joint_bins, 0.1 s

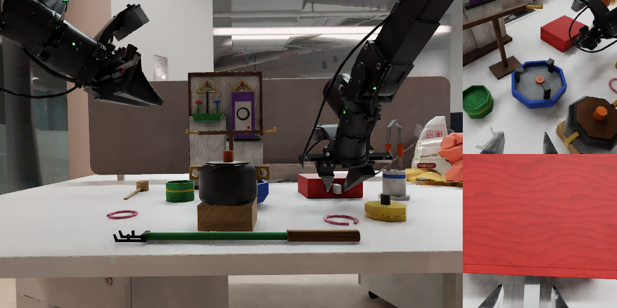R joints 11 128 91 -11 7 7, 564 -211 31, 64 1 -77, 2 -100 0, 34. L joints -13 85 52 6 25 15, 407 123 189, 66 -63 -42, -69 -72 0, 28. Camera -32 -14 118, 100 3 -3, 3 -100 -2

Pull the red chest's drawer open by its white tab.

128 128 128 128 128 128 99 128 128 128 128 128 128 83
